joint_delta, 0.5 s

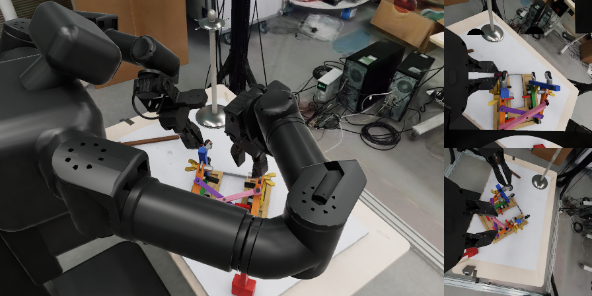R joints -91 -57 92 -121 -158 33 -66, 383 -110 254, 16 20 -97, 24 -96 -15, 42. L joints -64 54 -72 -128 121 66 68, 366 115 169, 41 -9 -91, -70 -67 -25, 11. Camera -52 -630 977, 40 59 -70, 83 -56 0

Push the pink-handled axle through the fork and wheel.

R500500500500500500500501 L498496499507503506503489
